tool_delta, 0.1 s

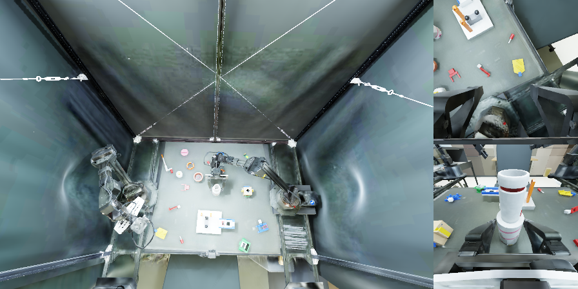R 35 1188 242, -1 26 -97, -100 1 1, 61. L -316 918 53, 29 95 -14, -52 3 -85, 64. Camera 1252, 3 90 43, 100 -3 0

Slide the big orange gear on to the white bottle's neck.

R500500500500500500502 L500500500500500500500
